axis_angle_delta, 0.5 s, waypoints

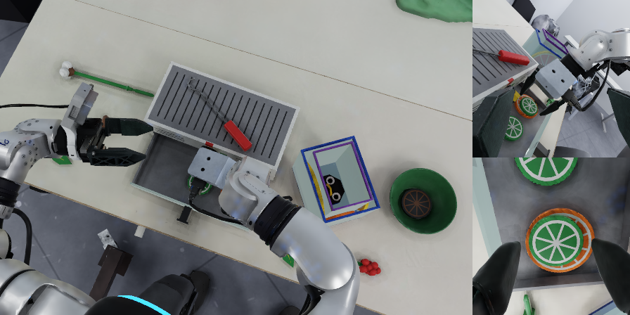R 269 40 37, -1 18 -98, 100 -1 -1, 58. L 255 191 171, 42 -91 -3, -68 -34 64, 75. Camera 135 -28 827, 24 11 -96, 44 -90 0

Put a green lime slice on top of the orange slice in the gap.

right position: -0.2 -0.2 -0.4; rotation: -0.94 -0.19 0.28 0.6; gripper: 4.5
left position: 0.0 0.0 0.1; rotation: 0.88 0.11 -0.46 0.1; gripper: 7.6
